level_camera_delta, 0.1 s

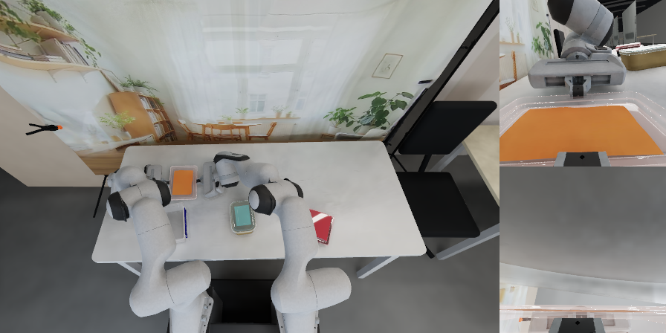R -295 1228 743, -95 32 -5, 9 12 -99, 0. L -460 1214 724, 95 29 10, 6 15 -99, 0. Camera 1255, -1 82 57, 100 1 0

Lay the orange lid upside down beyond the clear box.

R480495499500498499500 L506508505496502503500
